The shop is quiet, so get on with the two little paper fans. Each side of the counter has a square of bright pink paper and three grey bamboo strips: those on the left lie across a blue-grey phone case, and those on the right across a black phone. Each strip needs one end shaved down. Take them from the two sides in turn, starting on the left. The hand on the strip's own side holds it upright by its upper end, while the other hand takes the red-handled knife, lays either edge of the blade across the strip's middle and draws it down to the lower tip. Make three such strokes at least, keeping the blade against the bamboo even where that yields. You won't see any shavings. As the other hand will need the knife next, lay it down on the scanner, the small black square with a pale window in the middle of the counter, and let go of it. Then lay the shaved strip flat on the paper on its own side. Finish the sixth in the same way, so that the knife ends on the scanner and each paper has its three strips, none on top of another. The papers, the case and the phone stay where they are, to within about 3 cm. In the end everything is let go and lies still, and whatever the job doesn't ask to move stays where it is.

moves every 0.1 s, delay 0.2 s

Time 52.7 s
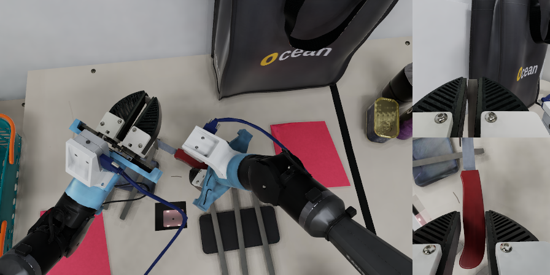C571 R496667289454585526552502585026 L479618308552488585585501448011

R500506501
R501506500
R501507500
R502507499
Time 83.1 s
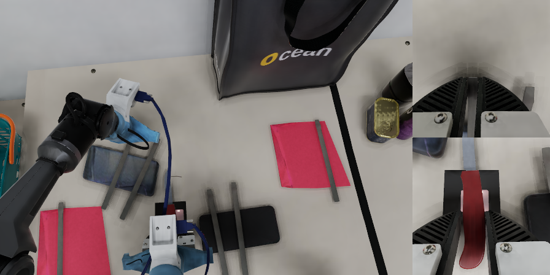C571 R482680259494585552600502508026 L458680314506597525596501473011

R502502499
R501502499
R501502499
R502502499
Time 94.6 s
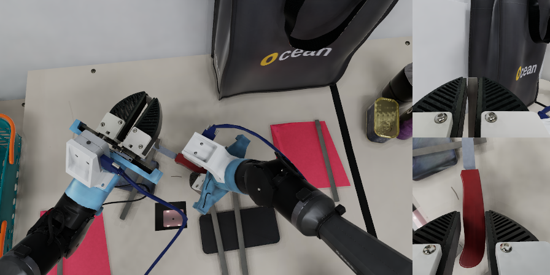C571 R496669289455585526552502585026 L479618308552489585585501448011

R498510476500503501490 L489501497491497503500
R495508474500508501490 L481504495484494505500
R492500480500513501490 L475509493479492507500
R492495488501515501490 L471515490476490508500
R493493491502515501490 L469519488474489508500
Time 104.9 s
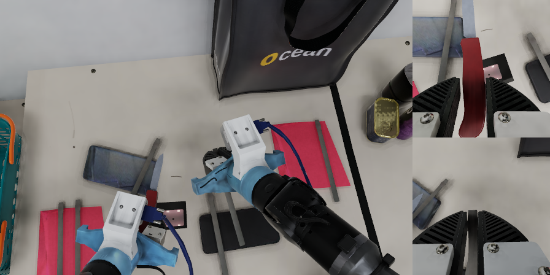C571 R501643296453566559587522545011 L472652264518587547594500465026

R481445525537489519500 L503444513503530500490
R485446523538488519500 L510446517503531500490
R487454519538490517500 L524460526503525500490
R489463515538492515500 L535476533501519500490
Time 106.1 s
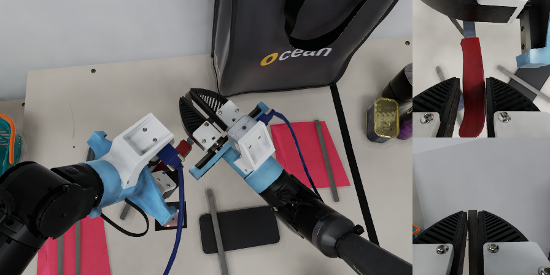C571 R492618309429488570570501571011 L485632282538586535569499428026

R503497502 L501498500
R502498502
hold
hold
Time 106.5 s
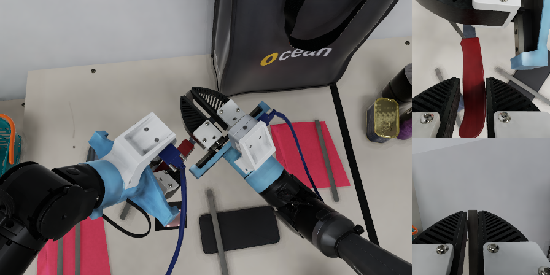C571 R492618309430488570571500571011 L486631282538586535569499428026

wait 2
L492503509
L483507518
L484525517
L490540512
L495552507
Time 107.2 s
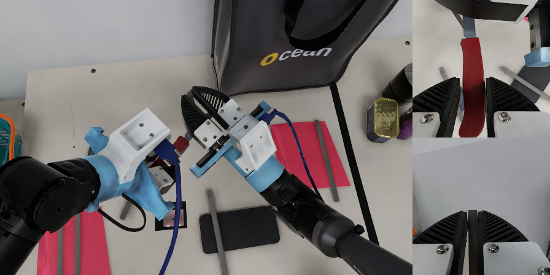C571 R492618309430487571571500570011 L481634286537586536570500428026

L496557506
L494556508
L493555510
L492556512
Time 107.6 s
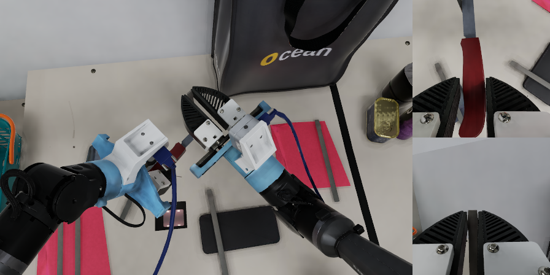C571 R492618309430487571571500570011 L480654286538586534568499427026

L490556512
L500537501
L510517490
L512472489
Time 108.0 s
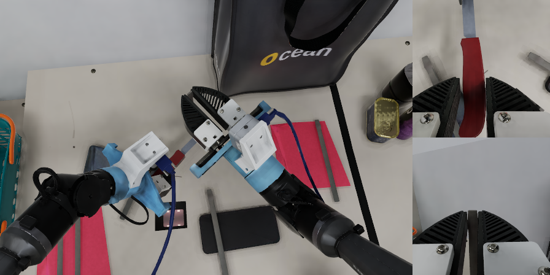C571 R492618309430487571571500570011 L479670288538586534568499427026

L509438491
L501413497
L498404500
L493425502
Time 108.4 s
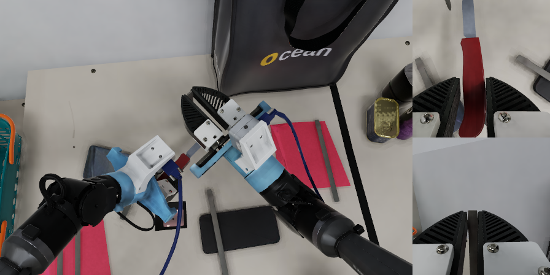C571 R492618309430487571571500570011 L482655286538586535568499427026

L488447504
L485492506
L484526508
L486547510
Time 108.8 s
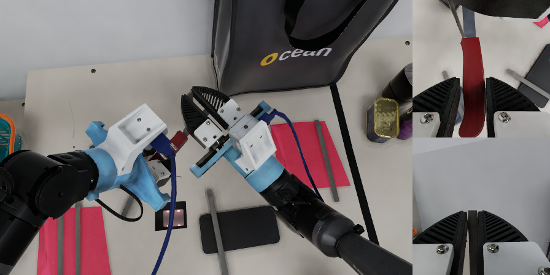C571 R492618309430487571571500570011 L481635288538585536569500428026

L487556512
L486556515
L485554517
L485553519
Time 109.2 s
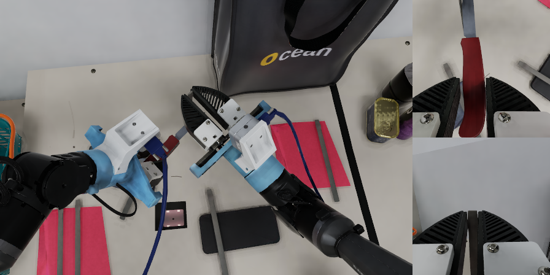C571 R492618309430487571571500570011 L476654291538586534568499427026

L484553519
L482539520
L481525520
L483505518
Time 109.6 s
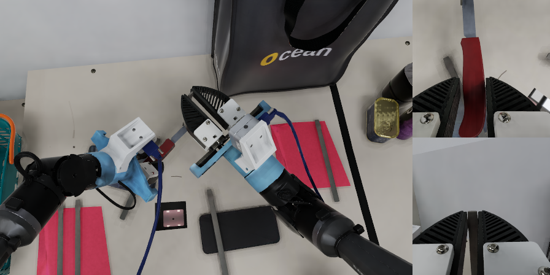C571 R492618309430487571571500570011 L472669295539586534568498427026

L485492516
L496459505
L506433493
L513415483
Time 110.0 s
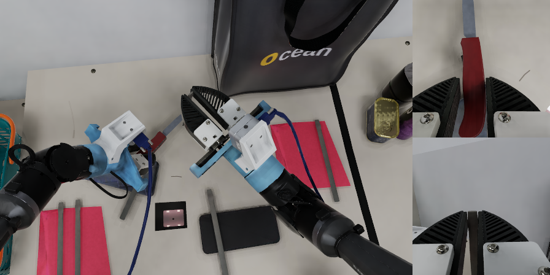C571 R492618309430487571571500570011 L468668301539585535569499427026

L517408478
L518428476
L517451474
L510495481
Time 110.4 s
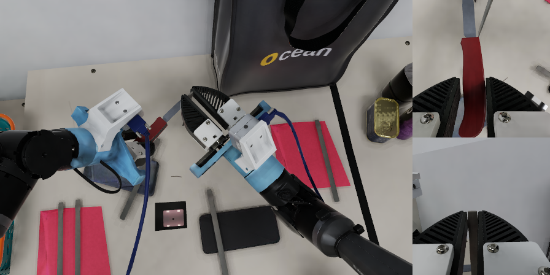C571 R492618309430487571571500570011 L473639297539585536569500427026

L503527490
L500547495
L501555497
L504555498
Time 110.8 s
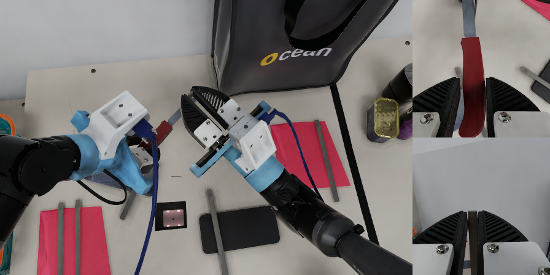C571 R492618309430487571571500570011 L474645292537586535570499429026

L505556498
L506557497
L506557497
L496537506
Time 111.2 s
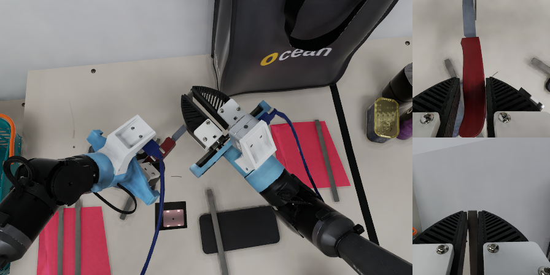C571 R492618309430487571571500570011 L475661291537586535569499428026

L486517516
L489472513
L494436507
L501414498
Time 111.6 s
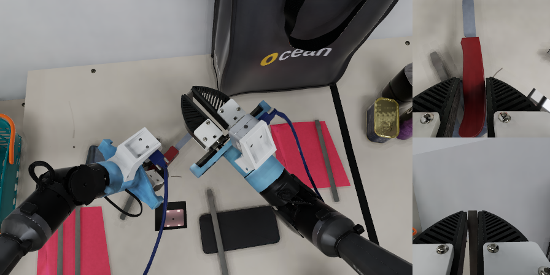C571 R492618309430487571571500570011 L474666294539586534569498427026

L504405492
L508426485
L511447480
L509492482
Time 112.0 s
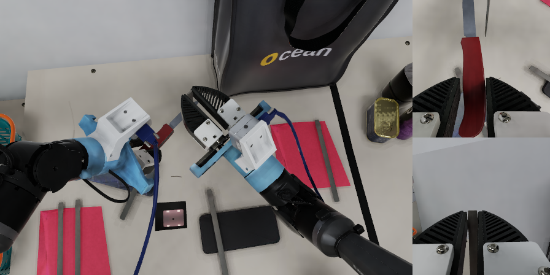C571 R492618309430487571571500570011 L476638294539585536569500427026

L507526486
L506546489
L508553489
L510552490
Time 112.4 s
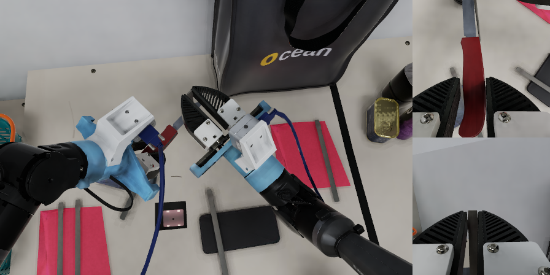C571 R492618309430487571571500570011 L478645289537586535570499429026

L512552491
L513554490
L513556489
L509537493
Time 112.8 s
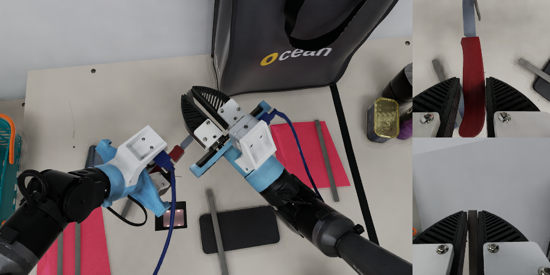C571 R492618309430487571571500570011 L481663285537586535569499428026

L504518497
L501504500
hold
hold
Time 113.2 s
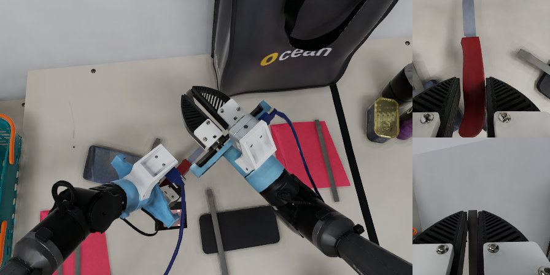C571 R492618309430487571571500570011 L483669284538586535569499427026

hold
hold
hold
hold
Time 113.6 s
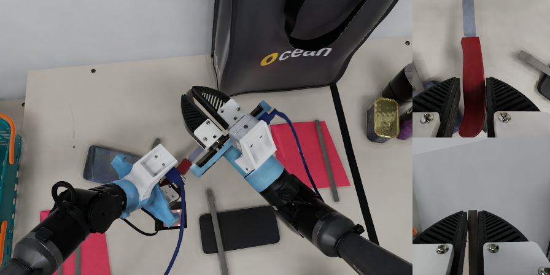C571 R492618309430487571571500570011 L483670284538586535569499428026

hold
hold
R507500502497503497500 L499504490500497500490
R515500505493506494500 L497510480500494500490
R526503507488511489500 L497509477500489500490
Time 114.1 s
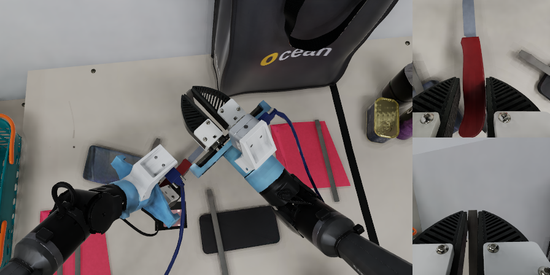C571 R493618309430488571571500570011 L483670283538585535569499428026

R534506508485513487500 L497505481500485500490
R540511507482515485500 L498500487501483500490
R544514505480515485500 L499497490501483499490
R547519503478514485500 L499497490501483499490
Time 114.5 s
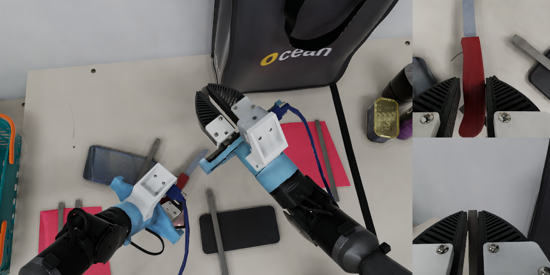C571 R504619312442511580581499559011 L482673275530586540580499441026

R549522502477514485500 L499497489501483499490
R549526502476514486500 L498498486501480500490
R547528501476513487500 L496499483500477501490
R546532502476514489500 L495500479500471501490
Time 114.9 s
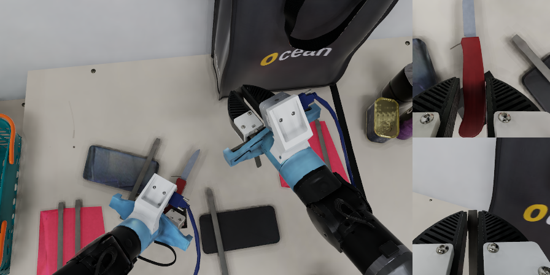C571 R520626314459539582589499545011 L483673270522586546591499458026

R545535503476514490500 L494500476501466501490
R544540506476513490500 L494503477501466501490
R542545507475512490500 L494507481501468501490
R538548507476510492500 L495512490502478501490
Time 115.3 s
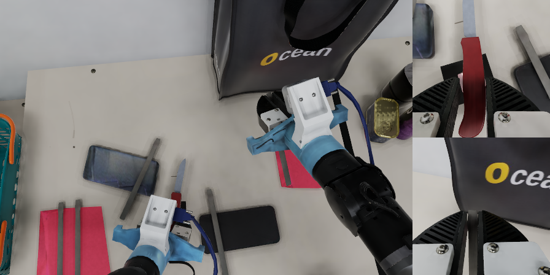C571 R534637316477563574595498531011 L484674261506586550599499490026

R535549507476509494500 L495515497502486502490
R533550507477508495500 L495513503503493502490
R531550506478507496500 L495510505503497502490
R528549505480507498500 L495506505502499502490
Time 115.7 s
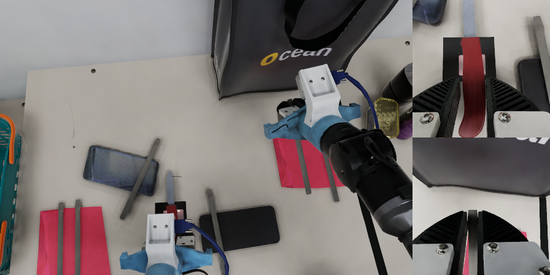C571 R545651319488579560597498522011 L484678258499586551600498505026

R526549503481506499500 L496503504
R521544501483504499500 L496502504502500503527
R517539500485503500500 L495501504502500503527
R511531498489502500500 L495489504502500503521
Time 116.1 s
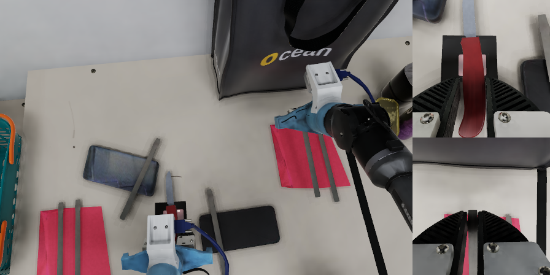C571 R555668322494591541599500515011 L484679258499586552600498505039

R507526497492502500500 L495476504501499503505
R504519496495501500500 L494464510500501503500
R503515497496500500500 L494456516499502502500
R502510498 L491469526499502502500
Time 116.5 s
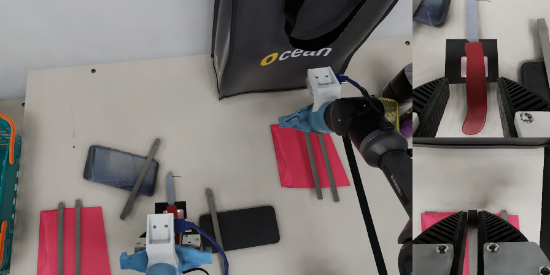C571 R557676322495594534599501513011 L483674259499586552600499504051

R501509499 L488483533499502502500
R500506499 L490493524
R500504499 L495496513
R500503498 L500498505
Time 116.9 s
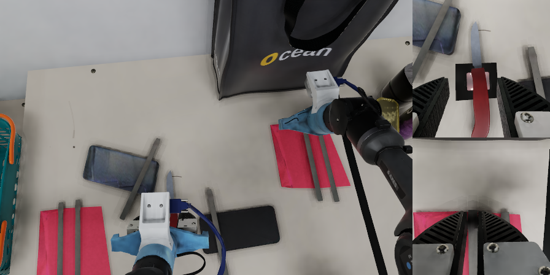C571 R557678322495594533599501513011 L479666267498586550600502502051

R500503498 L502498503
R500503498 L502498503
R500503498 L501499502
R500503498
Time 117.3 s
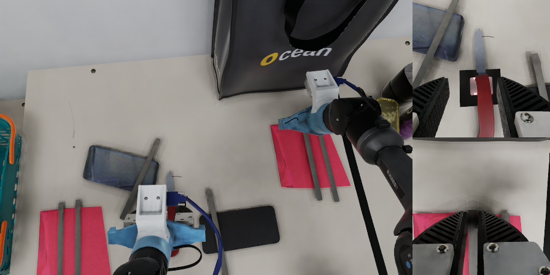C571 R557678322495594533599501513011 L480666268498586550600501501051

R500502498
R500502498
R500501498
hold
hold
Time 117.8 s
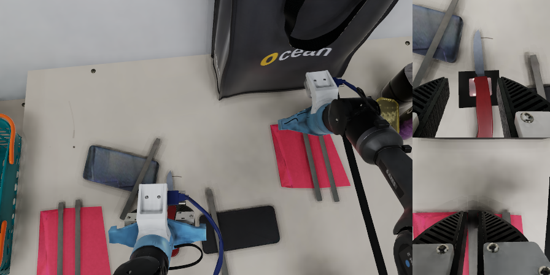C571 R557679321495594533599501513011 L480666268498586550600501501051

hold
hold
R500500500500500500516 L497500513498503501500
R500500500500500500516 L494500526496505501500
R500487488500501500510 L492500537494510501492
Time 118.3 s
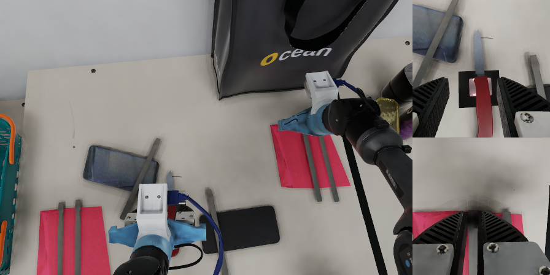C571 R557679321495594533599501513016 L480666269498587550600502501051

R499473476 L493500541493513501492
R482468461502501500500 L493500544491516502486
R465470453 L493500547490517502489
R449480450503501500510 L492502549489519502494
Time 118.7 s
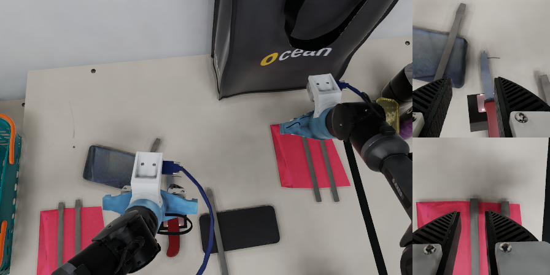C571 R555672313495594534599502511026 L476666285503591540599503488038

R444488451504501500510 L490504550489519502500
R442492454505502500515 L491508543490516502500
R441494458506503501511 L492511535492513502500
R440494461507503501512 L495508518495508501500
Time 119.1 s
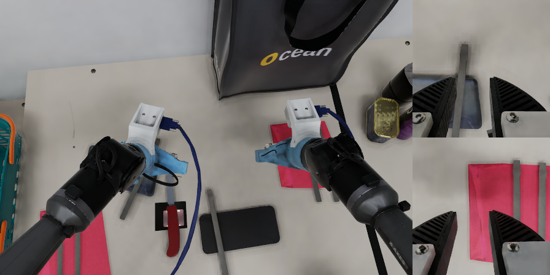C571 R535669296495593537599501511042 L472668303507596528595502469035

R441495460507503501507 L499504506497504500500
R442495460506504500500
R443496460506504500500 L502498499
R443498460506504500500 L502498498
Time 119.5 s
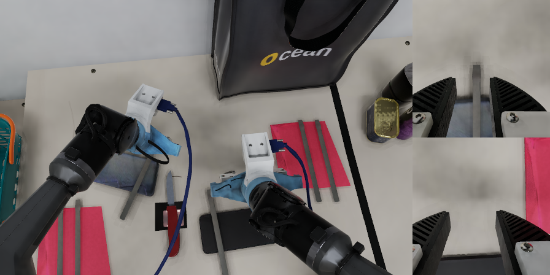C571 R514668282494590543600502510050 L471670306508597525594501465035

R442498461507504500500 L502499498
R443498461507504500500 L502499499
R445499461507504499500
R454499465506503499500
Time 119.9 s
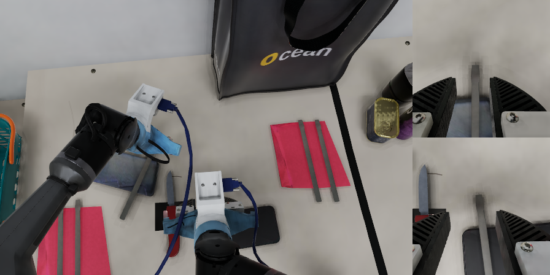C571 R493669267494588548600503507050 L471670306508597524594501465035

R462499470505502499500
R479498484503502499500
R492497495503502499500
R501496502503502498500
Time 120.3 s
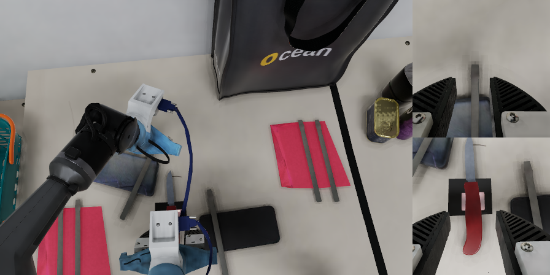C571 R481670257494586550600503507050 L471670306508597524594500465035

R503496502502501498500
R502496503
R501496503
R501497502
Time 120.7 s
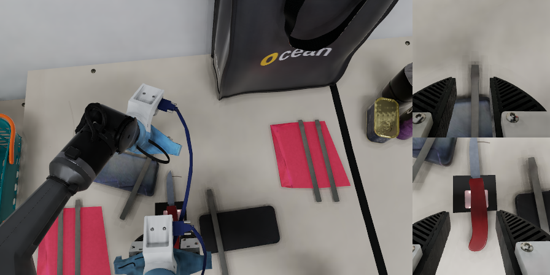C571 R481669257495586550600502506050 L471670306508597524594500465035

R501498502
hold
hold
hold
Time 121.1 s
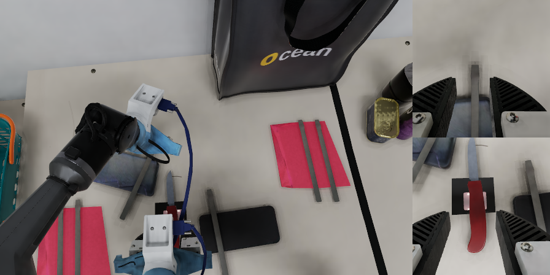C571 R482669258496586551600501505050 L471670306508597524594500465035

hold
R501513502 L502510504
R503526504 L504521508500501500500
R503532503500500501496 L503526508501501500494
R501531501 L503525506501501500494
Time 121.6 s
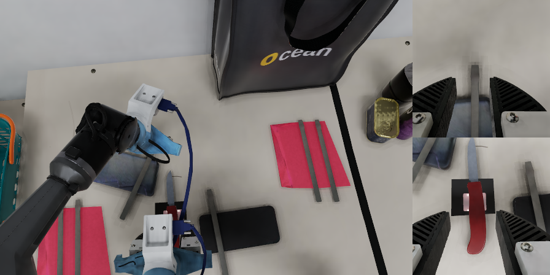C571 R482671258497585552600500506050 L472672306508597524594500465035

R500522501 L501519503
R499515501 L500515501
R499509501499500501492 L500511500500501500495
R500507501499500501492 L499509500500501500495
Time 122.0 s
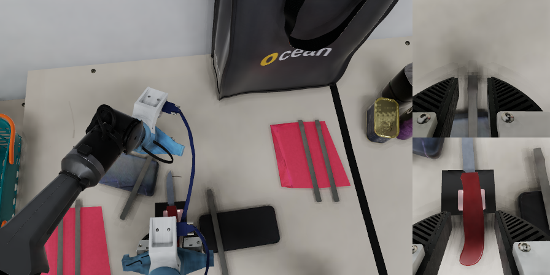C571 R483679258496585553600500506046 L472678308509597525594500465029

R500505500499500501488 L499507499500501501492
R500504500499500501492 L499506499500500501494
R501503500499500501495 L499506499
R501503500 L499506499
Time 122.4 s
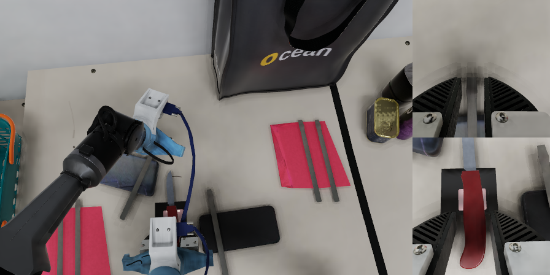C571 R482680258496585553600501506033 L473679308509596525593500464021

R501503500 L499505499
R501503500 L499503500
R501503500499500500468 L499501501500500500488
R501502500499500500468 L499500501500500500488
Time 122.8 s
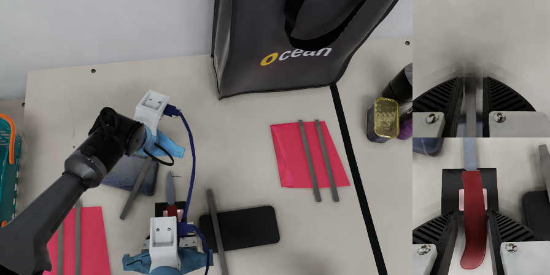C571 R482680258495585553600502506032 L473680307509597524593500464021

R503502500500500499474 L499500501500500500494
R503502499500500499474
R503502499500501499474
R502502500
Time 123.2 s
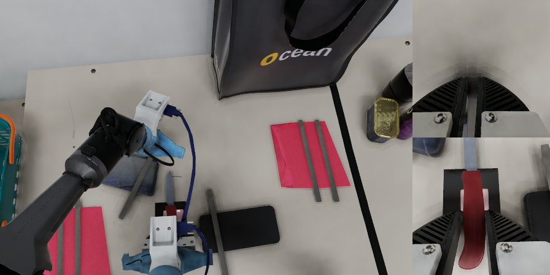C571 R482680258495585553600502506026 L473680308509597524593500464012

R502502500
R502502500
R502502500
R502502500
R502501500
R502501500
R502501500
R502501500
R502501500
R502501500
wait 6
R502482501500498500490 L501483501503500499500
R503462502500497499490 L501466503507500498500
R517452514500485500490 L502444506516500495500
R523443526501473503490 L502427509523500492500
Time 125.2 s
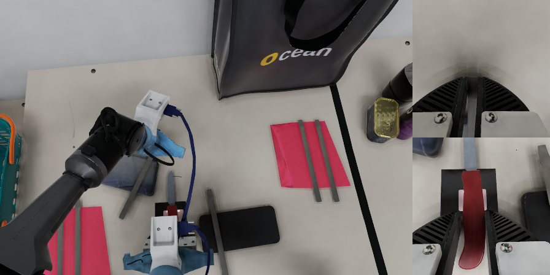C571 R486678259499586551600497508026 L473676308510596528593501464012

R524443533502465506490 L504420511530500489500
R520447532502463507490 L506419511533501487500
R511447525503465508490 L508423509536502486500
R503445520504467509490 L508427506537503485500
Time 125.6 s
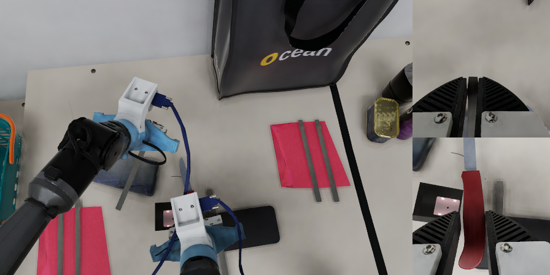C571 R498667267488588546594495533026 L473654312519583552593502464012

R499442516505469509490 L509434502537505484500
R498440515505470508490 L509440499537506483500
R496434517506469509490 L508447495537507482500
R497430518507469508490 L507451491537507482500
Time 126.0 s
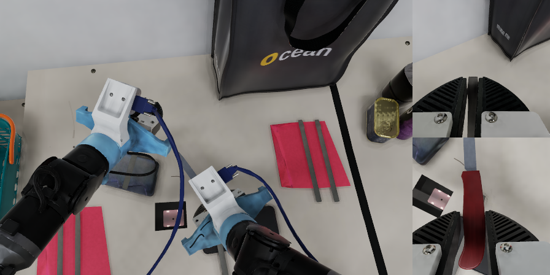C571 R504655272471590533576501565026 L477633314535548581591502460012

R488429525508473508490 L505458487536508481500
R479429531508478507490 L504463484534509481500
R468446533508487506490 L502470483529508484500
R463463531507493505490 L502479484523507486500
